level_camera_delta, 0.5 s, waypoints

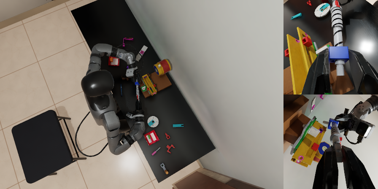R -24 1135 282, -5 0 100, -58 -82 -3, 10. L -34 1132 406, 26 56 -79, -93 35 -6, 26. Camera 1257, 0 96 28, 100 0 0

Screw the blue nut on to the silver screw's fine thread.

R500499500500500500490 L500499503499499500474
